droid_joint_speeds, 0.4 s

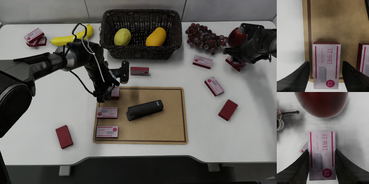R joints -5 123 -82 -4 30 8, 482 -367 34, 37 -7 -93, -16 -99 1, 36. L joints -25 118 -76 -5 48 71, 343 106 35, -1 -13 -99, -100 1 1, 47. Camera 2 -2 699, 45 1 -89, 1 -100 -1

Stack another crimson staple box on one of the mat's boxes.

[0.27, -0.36, 0.33, 0.29, 0.45, -0.71, 0.76, 0.29, -0.08, -0.14, -0.04, 0.22, 0.26, 0.51]
